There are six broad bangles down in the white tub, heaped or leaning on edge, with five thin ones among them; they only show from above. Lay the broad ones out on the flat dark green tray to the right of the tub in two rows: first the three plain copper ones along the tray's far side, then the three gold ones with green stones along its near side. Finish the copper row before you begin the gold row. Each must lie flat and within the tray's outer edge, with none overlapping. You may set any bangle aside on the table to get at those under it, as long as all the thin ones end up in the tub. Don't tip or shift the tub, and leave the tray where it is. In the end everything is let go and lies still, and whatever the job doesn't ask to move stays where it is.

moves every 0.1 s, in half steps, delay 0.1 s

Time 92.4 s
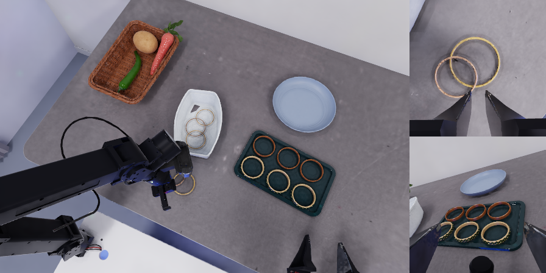C569 R565664250513519597593532482088 L476689287524597498526492404014

L517524504
L512514504
L507512501
L504514498
L502516499
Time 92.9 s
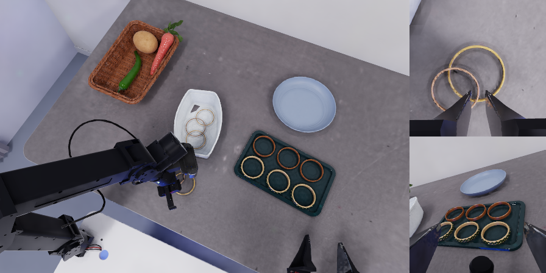C569 R565664250513519597593532482088 L478693287525597498525492404014

L502516499
L503516501
L503514501
L503508501
hold
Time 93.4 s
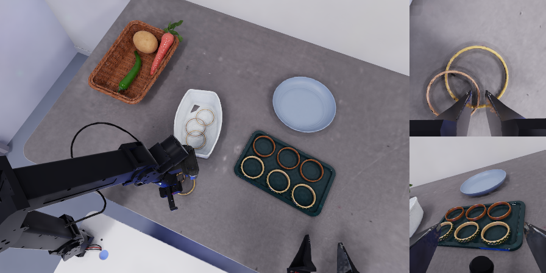C569 R565664250513519597593532482088 L479696287525597498525492404014

hold
hold
L499502498501498502486
L497502499501500502486
hold
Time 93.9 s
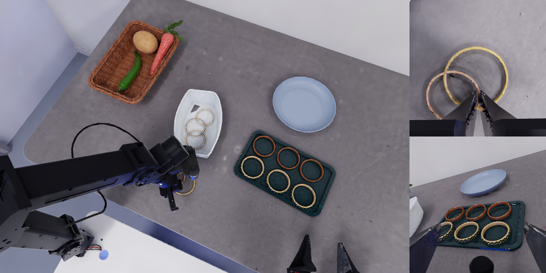C569 R565664250513519597593532482088 L479696287525597498526492404003

hold
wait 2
L498490501
L498478501
L500462500
L502452499
